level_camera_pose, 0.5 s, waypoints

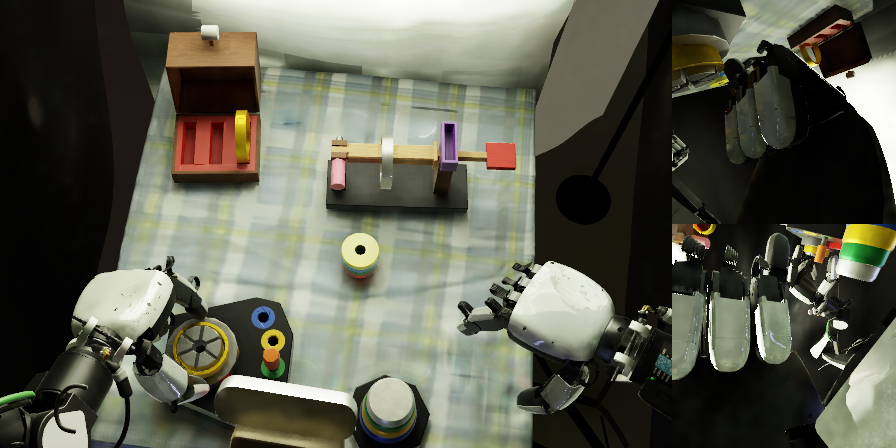R 179 955 294, -68 65 -33, 61 25 -75, 79, tips 40 125 69, 42 19 77, 27 75 4, 41 71 -10, 53 70 -27. L -156 954 307, 65 76 0, -5 4 100, 68, tips 15 -119 84, 16 -25 86, 19 -74 17, 37 -73 8, 51 -74 -6. Camera 1016, 0 90 43, 100 0 0
R545739323432565467561525425079t500500500i500500500m500500500r500500500l500500500 L461738327565576500495504600068t500500500i500500500m500500500r500500500l500500500

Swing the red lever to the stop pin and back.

R545739323431565467561526425077t500501500i500499500 L469729320553584490520499598074i500499500
